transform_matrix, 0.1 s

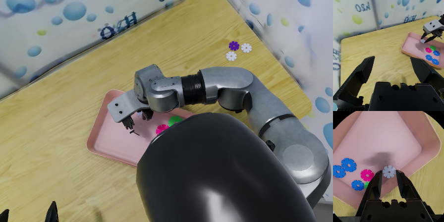R 276 9 44, -1 20 -98, 100 1 0, 30. L 156 287 189, 78 -27 -57, -32 -95 1, 82. Camera 78 43 703, 25 -13 -96, -46 -89 0
right matrix: -0.012 1.000 -0.006 0.276 0.981 0.013 0.195 0.009 0.195 -0.004 -0.981 0.044; gripper: 0.030
left matrix: 0.542 -0.318 0.778 0.156 -0.170 -0.948 -0.269 0.287 0.823 0.014 -0.568 0.189; gripper: 0.082

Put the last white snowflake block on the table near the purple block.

right matrix: 0.154 0.987 0.054 0.280 0.908 -0.163 0.386 -0.017 0.390 -0.010 -0.921 0.101; gripper: 0.024
left matrix: 0.542 -0.318 0.778 0.156 -0.170 -0.948 -0.268 0.287 0.823 0.013 -0.568 0.189
